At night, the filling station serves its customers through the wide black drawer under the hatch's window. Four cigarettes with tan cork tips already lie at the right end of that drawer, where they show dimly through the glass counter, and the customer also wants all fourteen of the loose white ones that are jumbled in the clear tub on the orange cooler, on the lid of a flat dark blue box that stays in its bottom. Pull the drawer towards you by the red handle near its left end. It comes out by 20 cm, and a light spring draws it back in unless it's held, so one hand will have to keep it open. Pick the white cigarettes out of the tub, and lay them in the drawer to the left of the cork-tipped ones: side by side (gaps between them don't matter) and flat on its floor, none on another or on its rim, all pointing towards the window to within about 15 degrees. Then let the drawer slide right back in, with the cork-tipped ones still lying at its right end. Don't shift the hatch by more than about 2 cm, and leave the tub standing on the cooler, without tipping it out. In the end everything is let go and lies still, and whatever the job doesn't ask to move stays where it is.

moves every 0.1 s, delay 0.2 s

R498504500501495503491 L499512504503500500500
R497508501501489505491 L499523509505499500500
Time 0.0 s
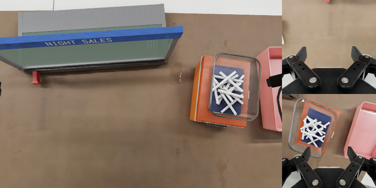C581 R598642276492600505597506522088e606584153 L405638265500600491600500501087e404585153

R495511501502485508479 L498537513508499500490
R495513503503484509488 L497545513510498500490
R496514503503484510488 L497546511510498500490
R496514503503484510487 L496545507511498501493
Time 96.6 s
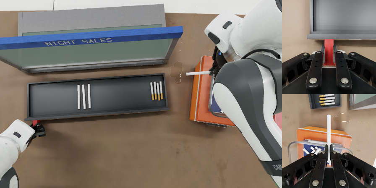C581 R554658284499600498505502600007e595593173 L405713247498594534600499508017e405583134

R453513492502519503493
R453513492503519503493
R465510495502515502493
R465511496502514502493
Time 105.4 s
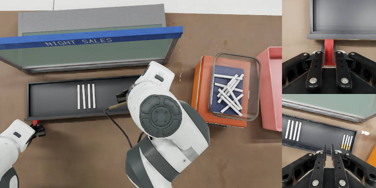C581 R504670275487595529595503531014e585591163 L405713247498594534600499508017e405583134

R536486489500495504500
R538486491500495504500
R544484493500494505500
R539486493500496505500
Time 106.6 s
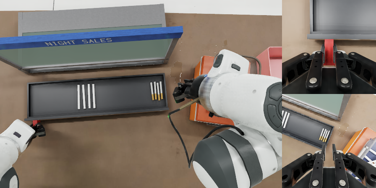C581 R538657276480594528589506545019e600584149 L405713247498594534600499508017e405583134

R541495490500495505500
R541496490500495505500
R545498491500494506500
R537498490500495505500
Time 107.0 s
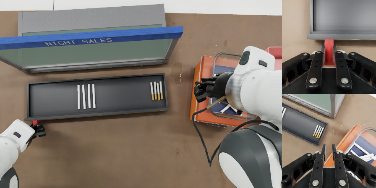C581 R552656276477594527586507550019e604583146 L405713247498594534600499508017e405583134

R538500491500495506500
R536502490500495506500
R536503490500495506500
R534503491501495505500
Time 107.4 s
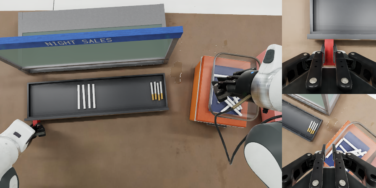C581 R563657277474593525583508555019e606583144 L405713247498594534600499508017e405583134

R524501490501496505500
R518500490501497505500
R514500490500498506500
R513501490500498506500
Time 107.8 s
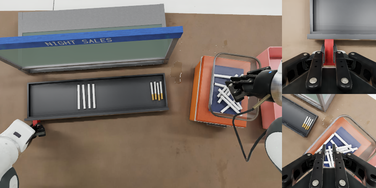C581 R572658277473593525581508558019e608583144 L405713247498594534600499508017e405583134

R513501490500498505500
R512501491501498505500
R510500491501498505500
R509500491501498506500
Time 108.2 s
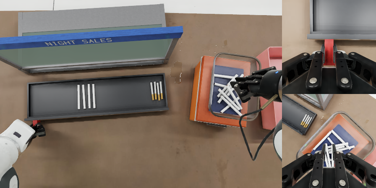C581 R575659277472593524580509559019e608583143 L405713247498594534600499508017e405583134

R510500491501499506500
R507499491501499505500
R505499490500499505500
R501498490500500505500
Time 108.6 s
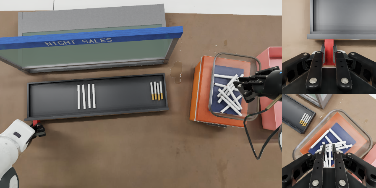C581 R578659277471593524579509560019e609583143 L405713247498594534600499508017e405583134

R501497490500500505500
R501497491501500505500
R501497491501500505500
R501497492501500504500
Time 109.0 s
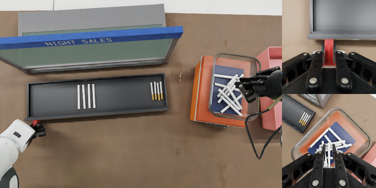C581 R578659277470592524579510560019e609582143 L405713247498594534600499508017e405583134

R501498494
R499499496
R498500499
R498501502
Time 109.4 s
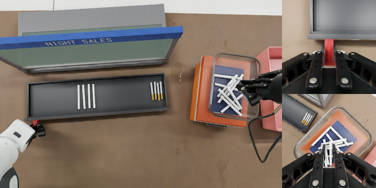C581 R579658274467591524579512560019e610582141 L405713247498594534600499508017e405583134

R498501504
R498501504
R498501504
R499501503
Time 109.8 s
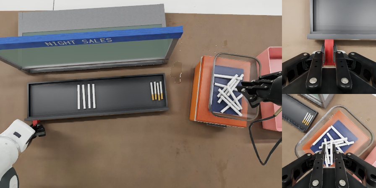C581 R578658274467591524579512560019e610582140 L405713247498594534600499508017e405583134

R500501503
R501501503
R501501503
R500501503
R500501502
R500501502
R500513503
R500525503
R500533502
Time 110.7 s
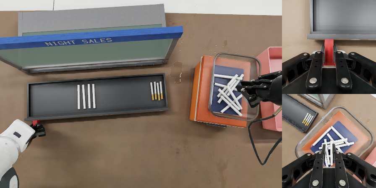C581 R578659275467591525579512560019e610582141 L405713247498594534600499508017e405583134

R500535501
R500530500
R499523499
R499517499
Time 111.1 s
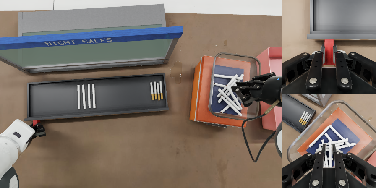C581 R578668275468592524579512560019e609583143 L405713247498594534600499508017e405583134

R498512500
R498510500
R497509501
R497510501
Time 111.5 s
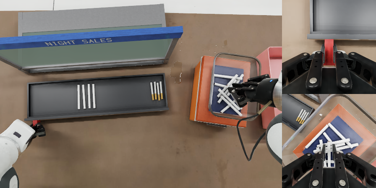C581 R578673276468592524579512560019e608583145 L405713247498594534600499508017e405583134

R497510501
R497508501
R498505500
R499503500
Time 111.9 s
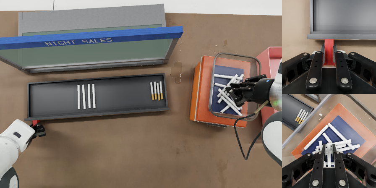C581 R577676276468592524579512560019e608583146 L405713247498594534600499508017e405583134

hold
hold
hold
R499501499
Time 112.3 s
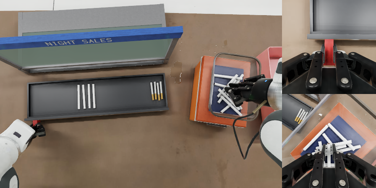C581 R577676276468591524579512560019e608583147 L405713247498594534600499508017e405583134

hold
R499501499500500500481
R499501500500500500481
R499500500500500500481
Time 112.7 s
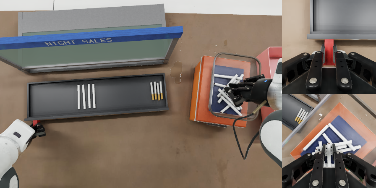C581 R577676276468591524579512560019e608583147 L405713247498594534600499508017e405583134

R499500500500500500493
R499500500500500500493
R499500500500500500493
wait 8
R503489499
R504477498
